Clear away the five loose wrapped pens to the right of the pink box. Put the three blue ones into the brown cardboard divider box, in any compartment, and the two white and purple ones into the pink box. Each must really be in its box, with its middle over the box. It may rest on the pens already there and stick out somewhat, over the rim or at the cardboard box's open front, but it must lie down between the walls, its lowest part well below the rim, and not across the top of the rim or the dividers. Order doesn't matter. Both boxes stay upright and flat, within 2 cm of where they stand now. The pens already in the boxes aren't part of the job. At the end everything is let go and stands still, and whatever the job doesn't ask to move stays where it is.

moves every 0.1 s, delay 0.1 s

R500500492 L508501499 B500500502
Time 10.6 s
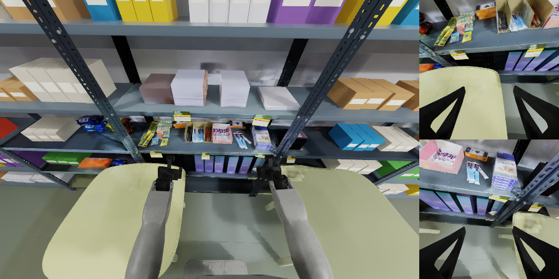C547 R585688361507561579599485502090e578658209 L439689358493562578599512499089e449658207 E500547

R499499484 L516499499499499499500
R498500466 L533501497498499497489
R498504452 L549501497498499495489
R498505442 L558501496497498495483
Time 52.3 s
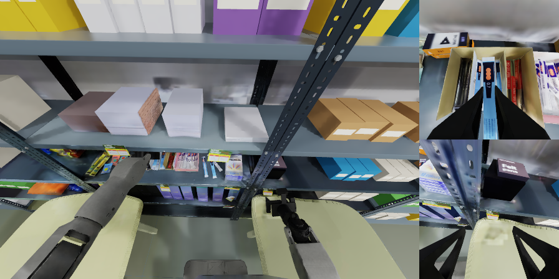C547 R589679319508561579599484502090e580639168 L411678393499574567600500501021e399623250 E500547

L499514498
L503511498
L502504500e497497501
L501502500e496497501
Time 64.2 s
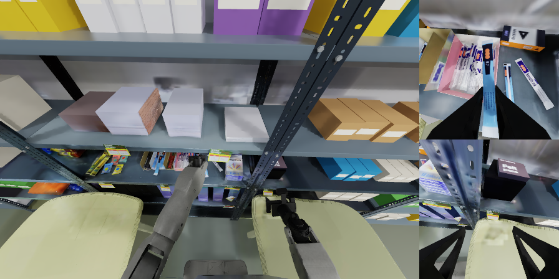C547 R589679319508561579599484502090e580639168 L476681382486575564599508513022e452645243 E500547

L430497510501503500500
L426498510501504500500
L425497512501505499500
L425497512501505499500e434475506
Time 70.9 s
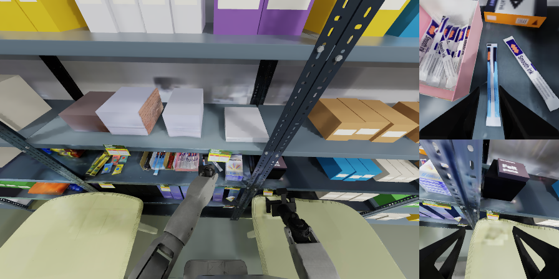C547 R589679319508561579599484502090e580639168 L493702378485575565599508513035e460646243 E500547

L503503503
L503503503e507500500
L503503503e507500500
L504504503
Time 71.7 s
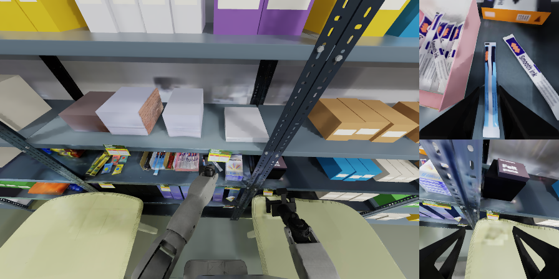C547 R589679319508561579599484502090e580639168 L494705379486574565599508513035e462645244 E500547

L501501500500500500492
L501500501500500500492
L501500501500500500492
L500500500500500500492
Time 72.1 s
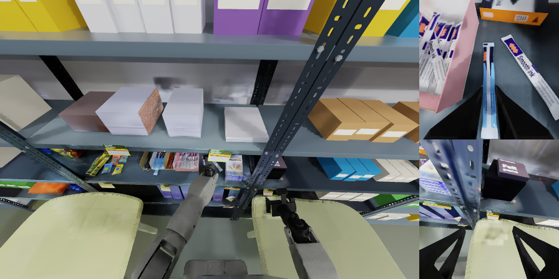C547 R589679319508561579599484502090e580639168 L494705380487574566599507512023e462645245 E500547

L500500500500500500492
L500500500500500500492
L501500501500500500495
L501500500500500500495
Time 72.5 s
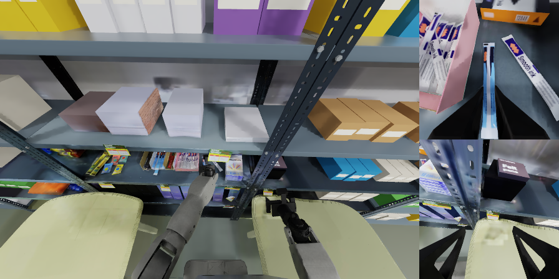C547 R589679319508561579599484502090e580639168 L494705380486574566599507512020e462645245 E500547

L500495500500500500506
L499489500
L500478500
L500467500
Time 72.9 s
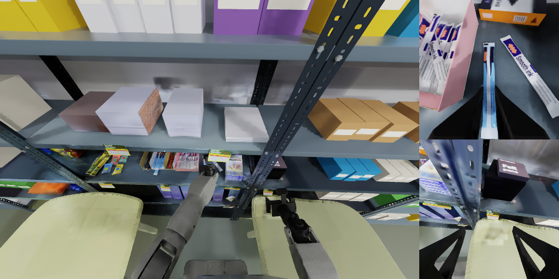C547 R589679319508561579599484502090e580639168 L495703379487575565599507511020e462645245 E500547

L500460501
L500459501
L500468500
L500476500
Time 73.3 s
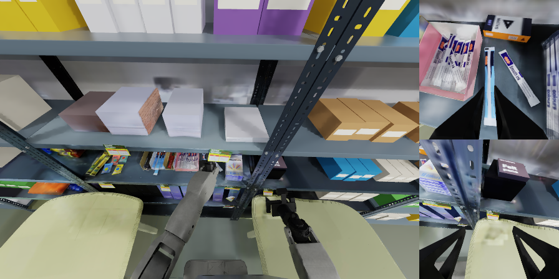C547 R589679319508561579599484502090e580639168 L495688380487574565599508512017e462645244 E500547

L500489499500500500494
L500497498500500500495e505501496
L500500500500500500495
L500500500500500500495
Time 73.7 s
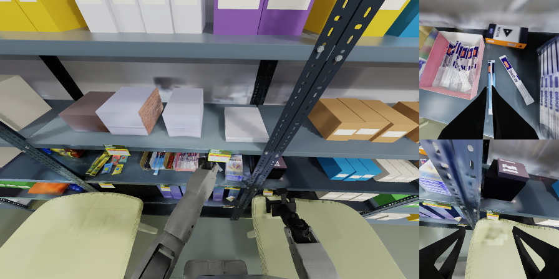C547 R589679319508561579599484502090e580639168 L494683380486574566599508512009e462646243 E500547

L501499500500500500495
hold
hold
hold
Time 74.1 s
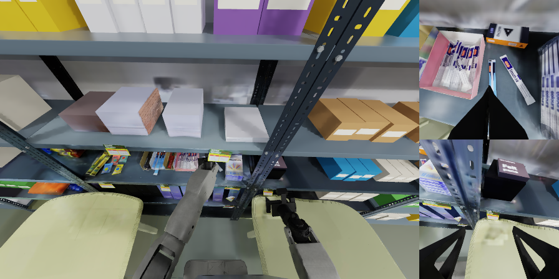C547 R589679319508561579599484502090e580639168 L494684380486574566599508512000e463646243 E500547

L500505496500500500536
L500510491500500501536
L497519483500500502527
L498525477499500502508
L496525478
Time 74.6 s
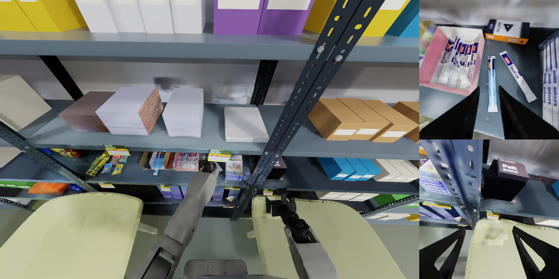C547 R589679319508561579599484502090e580639168 L494688376485574566599509512035e462646240 E500547

L495520483
L497511491
L498503497
hold
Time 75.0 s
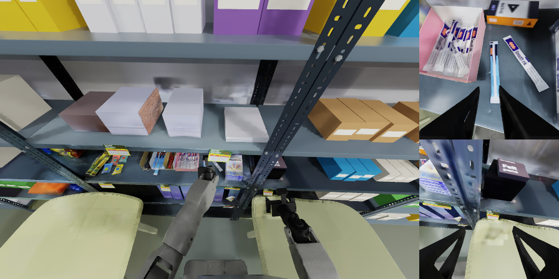C547 R589679319508561579599484502090e580639168 L493695370484575564599510512036e461648235 E500547

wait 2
L501505507501500501500
L502510513
L504512518500500502500
L503512520
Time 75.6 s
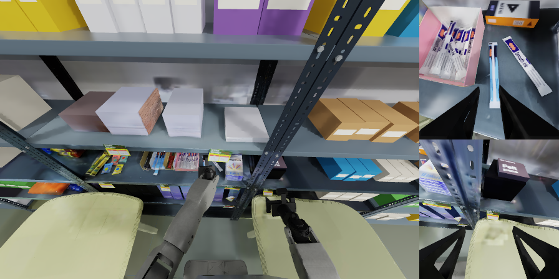C547 R589679319508561579599484502090e580639168 L493697373483574565599511512036e461647238 E500547

L505508519
L504506517
L501505511
L501505507
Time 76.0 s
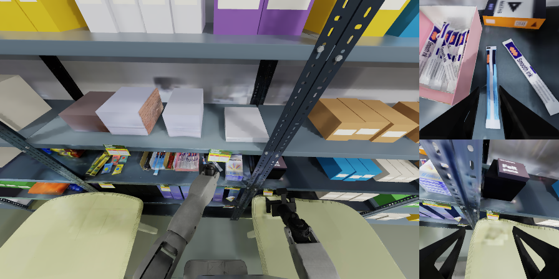C547 R589679319508561579599484502090e580639168 L493701380483574565598512512036e463645244 E500547

L502505503
L503505502
L502505501
L502505502
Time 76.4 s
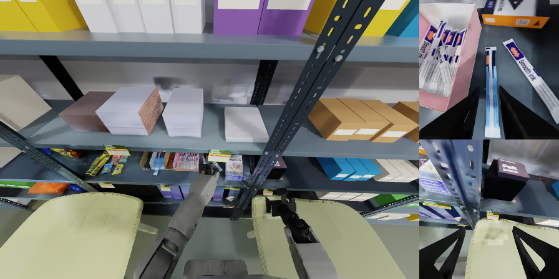C547 R589679319508561579599484502090e580639168 L493703381483574565598512513036e464645246 E500547

L502504502
L502504503
L502504503
L502504502
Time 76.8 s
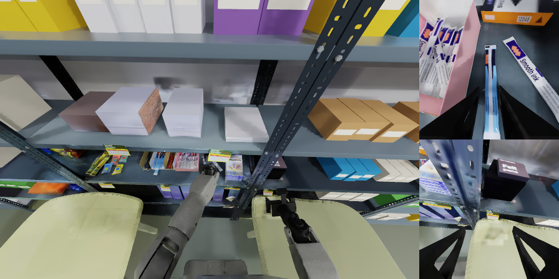C547 R589679319508561579599484502090e580639168 L493705382483574565598512513036e464644247 E500547

L501504501
L501504499
L501503499
L501503499
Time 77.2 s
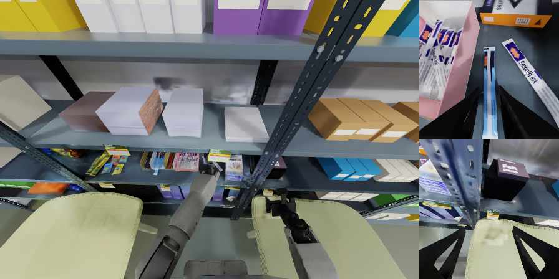C547 R589679319508561579599484502090e580639168 L494705382483573566598512513036e464644247 E500547

L501503499
L501503499
L500503499
L500503499
L500503499500500500495
L501503499500500500495
L500502499499500500492
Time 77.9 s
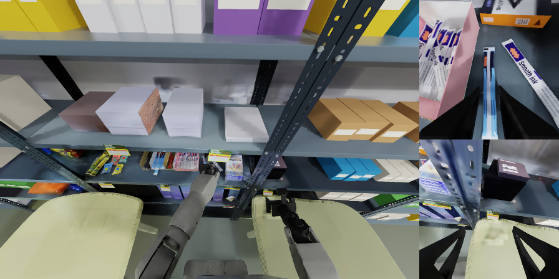C547 R589679319508561579599484502090e580639168 L494705383483573566598512512033e464644248 E500547

L499502499499500500492
L499501499500500500492
L499501499500500500492
L500501499500500500492
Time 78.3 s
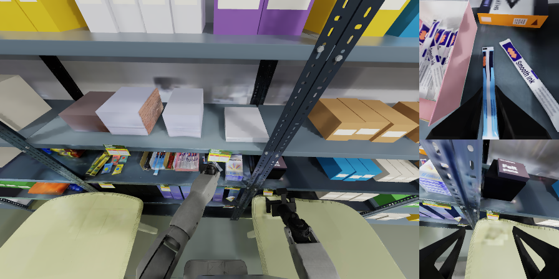C547 R589679319508561579599484502090e580639168 L495705383484573566599511512022e465644248 E500547

L500501499500500500492
L500500499500500500495
L500500499500500500495
L500501500500500500506
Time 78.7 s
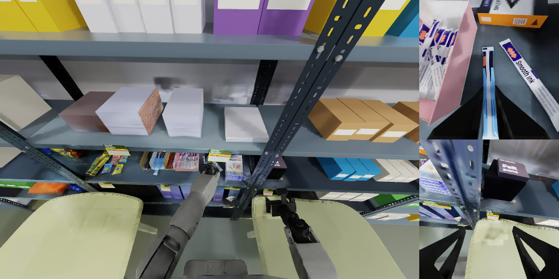C547 R589679319508561579599484502090e580639168 L495705383484573566599511512021e465644248 E500547

L500501500
hold
hold
L500494500
L499488500
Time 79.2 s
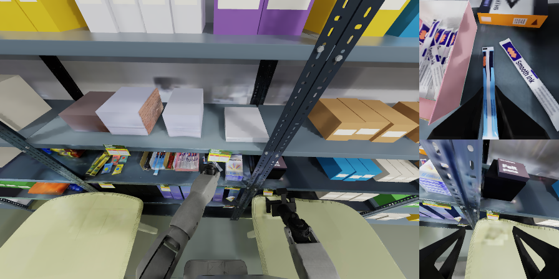C547 R589679319508561579599484502090e580639168 L495705382484573566599511512021e465644247 E500547

L499476500
L500465501
L501456503
L501453504
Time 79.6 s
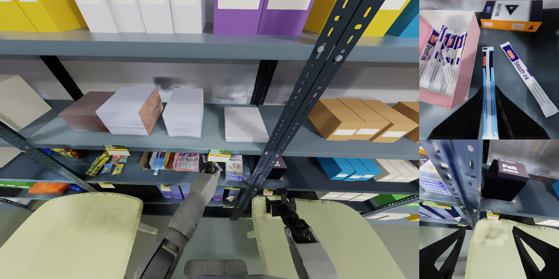C547 R589679319508561579599484502090e580639168 L495697381483574565599512512021e464645246 E500547

L501462503
L502471502
L502485500
L501495500
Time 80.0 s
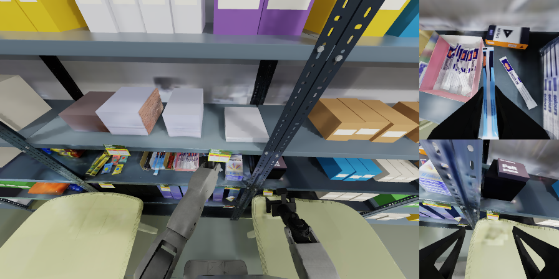C547 R589679319508561579599484502090e580639168 L494683382483573566599512512021e464645246 E500547

L501498501
L501497501
L501497501
L501497501
L501498501
L501498501
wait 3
L491499501
L482499502
L463497505
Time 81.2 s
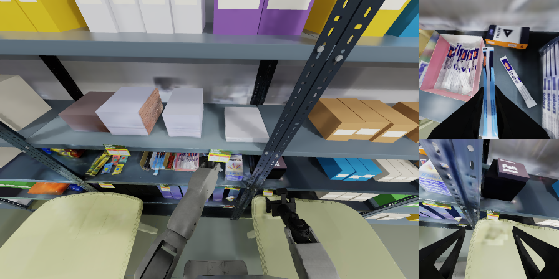C547 R589679319508561579599484502090e580639168 L494683382483574565599512512021e463645245 E500547

L445496507
L429496508
L424495508
L423496508500501500500
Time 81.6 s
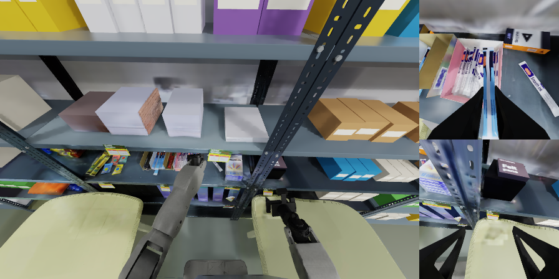C547 R589679319508561579599484502090e580639168 L473681385484574565599511512021e451644246 E500547

L424497508500503499500
L422498509500504498500
L420499509500505498500
L419498510500505498500e431472505
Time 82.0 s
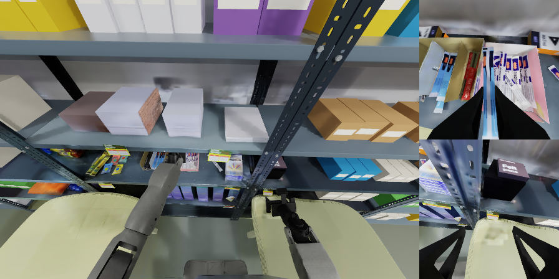C547 R589679319508561579599484502090e580639168 L446681388491575566600506507021e430640246 E500547

L419498510500506497500e432467506
L424501510501507497500e441467507
L423504510501506497500e450469507
L442516505e470480507
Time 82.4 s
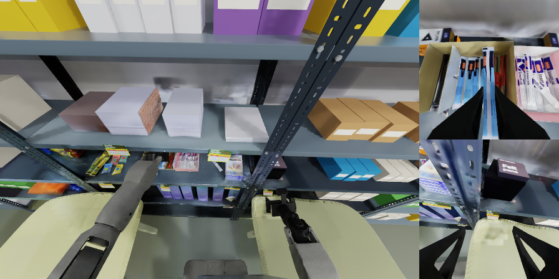C547 R589679319508561579599484502090e580639168 L423682391501575567600500498021e412632248 E500547

L467524502
L498530501
L513534499
L507526500
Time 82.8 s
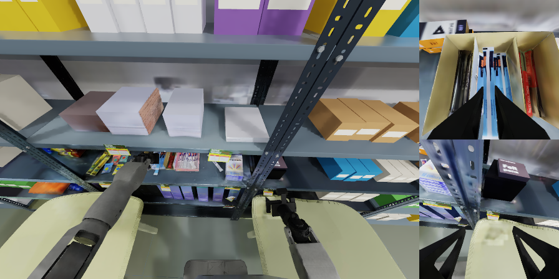C547 R589679319508561579599484502090e580639168 L410691392501575566600501498021e406627250 E500547

L500519501
L498508502500500500514
L499501503500500500510
L501499502500501500506
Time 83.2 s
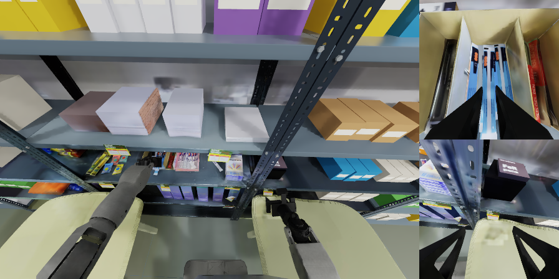C547 R589679319508561579599484502090e580639168 L411698392501575566600500498027e409629251 E500547

hold
hold
hold
hold
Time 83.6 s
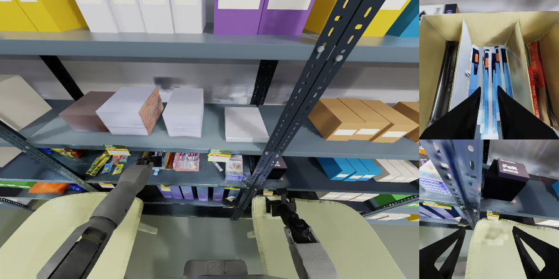C547 R589679319508561579599484502090e580639168 L411698392501575566600500498030e409628251 E500547

hold
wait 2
L500493497
L499485494
L499472489
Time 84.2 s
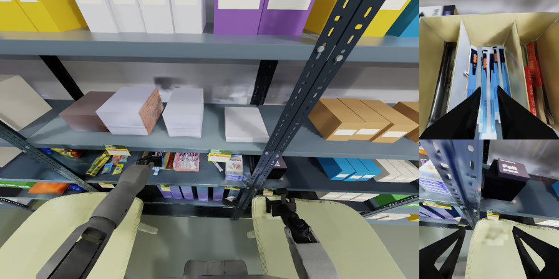C547 R589679319508561579599484502090e580639168 L412696392503575566600500496030e408628250 E500547

L495464484
L510466484500497501500
L524472486500495501500
L553490491500494500500
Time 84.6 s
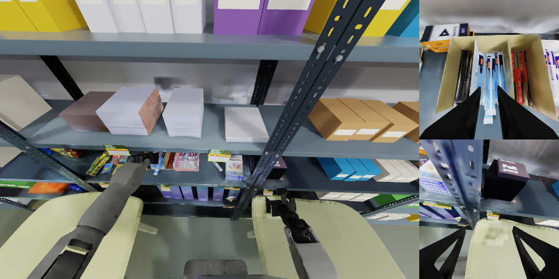C547 R589679319508561579599484502090e580639168 L411681388497575567600503501030e405629245 E500547

L574504494499494499500e542525499
L582509496499492499507e552526505
L580506498500492499507
L576501501500491500505
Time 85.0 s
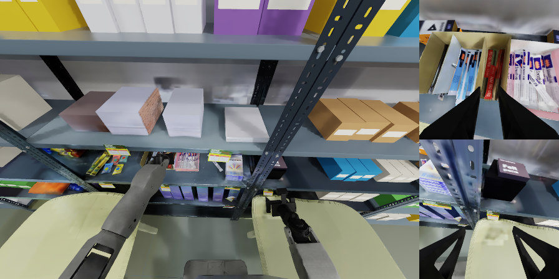C547 R589679319508561579599484502090e580639168 L436682385489575565599504511034e419636244 E500547

L574501501500491501500
L579501501500490501500
L584502500500490500500e576511510
L588503499500489500500e584507509
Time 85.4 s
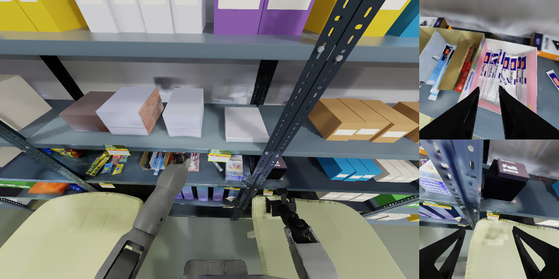C547 R589679319508561579599484502090e580639168 L459682386480574564597507523036e440642246 E500547

L590503499500489500500e591502509
L592503499500488501500e595496510
L597503499499487501500e599490512
L591510503499489500500e591484516
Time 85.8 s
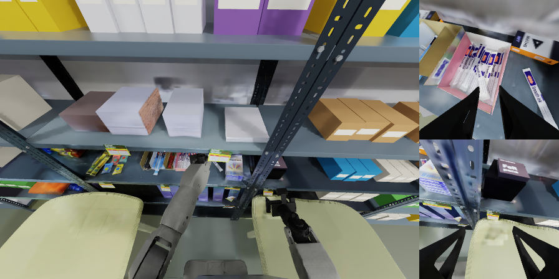C547 R589679319508561579599484502090e580639168 L480683385472574562594508533036e463643249 E500547

L585516507499490500500e581479520
L565522510499493500500e562479522
L546525512499496500500e542481522
L525519510
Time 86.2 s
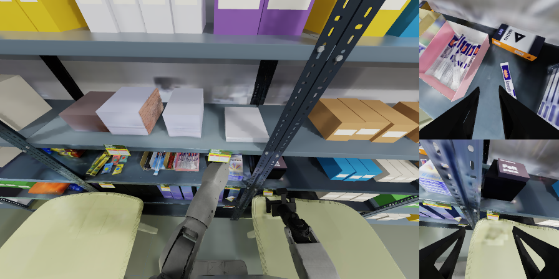C547 R589679319508561579599484502090e580639168 L502689388466574558591509541036e483639254 E500547

L506512508
L496507506
L498504504
L499504501
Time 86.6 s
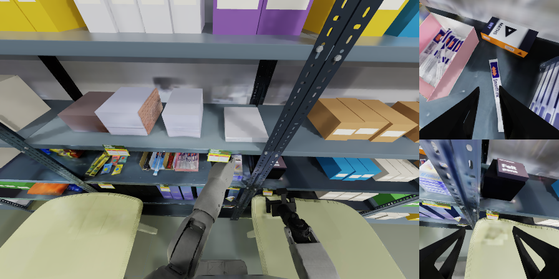C547 R589679319508561579599484502090e580639168 L507693391466574558590509542036e488636259 E500547

L499503500
L499502500
hold
hold
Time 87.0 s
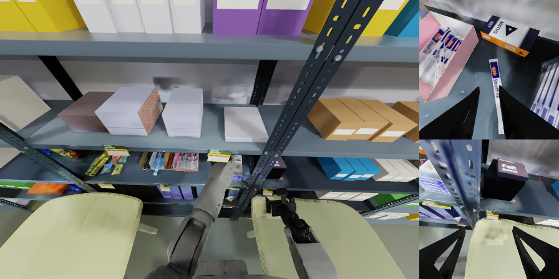C547 R589679319508561579599484502090e580639168 L507694391465574558590510542036e488635260 E500547

hold
L501506505
L503511510
L503514515500499500500
L505513517
L504510514
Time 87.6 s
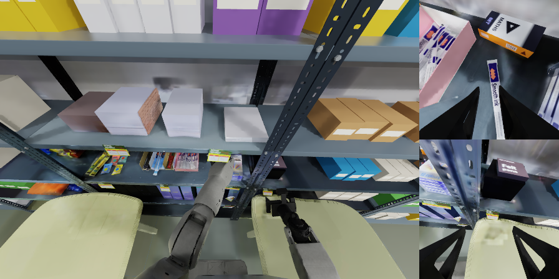C547 R589679319508561579599484502090e580639168 L506700394465574557590510543036e489632264 E500547

L501507510
L499506506
L500504503
L501505501
